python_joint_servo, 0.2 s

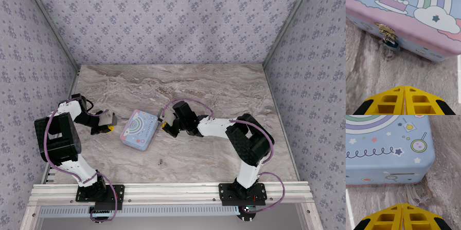R joints 42 103 54 4 -18 -18, 295 33 68, 28 67 -69, 92 -38 -1, 0. L joints 16 100 60 -56 37 105, 288 285 70, 8 -59 -81, -100 -7 -6, 0. Camera -160 -1 958, 50 -1 -86, -1 -100 0
right.servo_j([0.741, 1.801, 0.935, 0.063, -0.320, -0.307])
right.gripper.move(0.000)
left.servo_j([0.286, 1.740, 1.045, -0.972, 0.638, 1.837])
left.gripper.move(0.000)

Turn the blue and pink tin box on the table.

left.servo_j([0.278, 1.757, 1.072, -1.064, 0.648, 1.862])
